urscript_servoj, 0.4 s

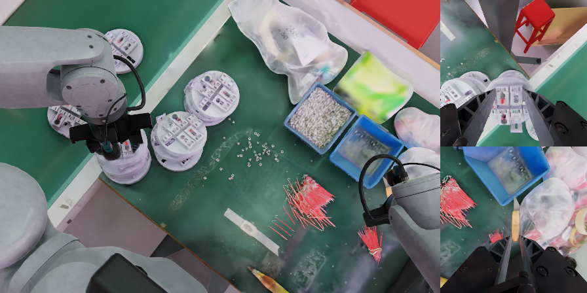R joints 25 -46 -59 -109 96 46 -11, 394 -246 96, 18 -13 -97, 78 -58 22, 11. L joints 28 3 1 -134 1 -2 -72, 158 247 118, -24 -20 -95, -77 64 6, 43. Camera 149 -3 965, 15 12 -98, 61 -79 0
servoj([0.4445, -0.8031, -1.0336, -1.8965, 1.6693, 0.8077, -0.1957]) # right
rq_move(220) # right
servoj([0.4805, 0.0544, 0.0132, -2.3365, 0.0147, -0.0332, -1.2544]) # left
rq_move(121) # left

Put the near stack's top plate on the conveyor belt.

servoj([0.3811, -1.0441, -0.9502, -1.7278, 2.0164, 0.8072, -0.3006]) # right
rq_move(255) # right
servoj([0.4404, 0.3148, -0.0078, -2.3119, 0.0321, -0.2340, -1.2544]) # left
rq_move(255) # left
